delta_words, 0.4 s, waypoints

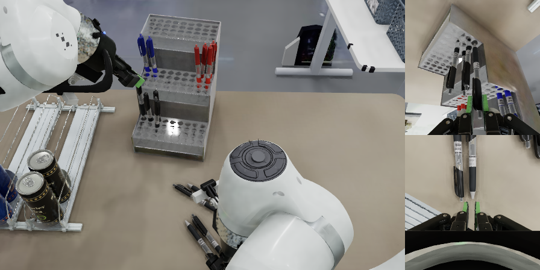R 82 680 246, 1 100 -1, 82 0 57, 10. L -136 526 609, 48 81 33, -58 1 81, 15. Camera 719, 2 76 65, 100 -2 0

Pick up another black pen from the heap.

R down 12 away 1 tipaway 0 close 1 L down 10 near 1 tipaway 0 close 15
